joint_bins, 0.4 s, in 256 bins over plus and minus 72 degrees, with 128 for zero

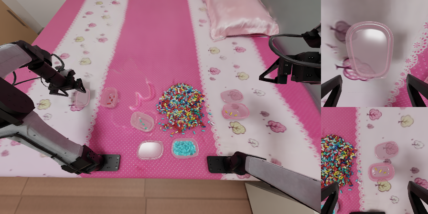R joints -12 76 97 -84 -5 -10, 269 -354 306, 45 -1 -89, -2 -100 0, 98. L joints 28 120 99 -71 0 14, 346 497 73, -3 -1 -100, 24 -97 1, 93. Camera 54 14 552, 40 1 -92, 1 -100 0

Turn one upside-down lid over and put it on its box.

128 128 128 128 128 128 255 128 128 127 129 128 128 240
